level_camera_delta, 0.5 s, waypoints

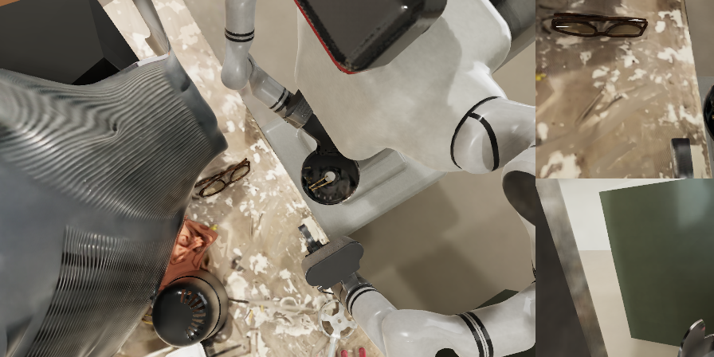R 192 873 231, 78 44 -45, -55 14 -82, 3. L 101 790 -2, -24 88 40, 86 0 51, 15. Camera 849, 0 98 19, 100 0 0

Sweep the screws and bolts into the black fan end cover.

R499501501500500500497 L503499490500500500485
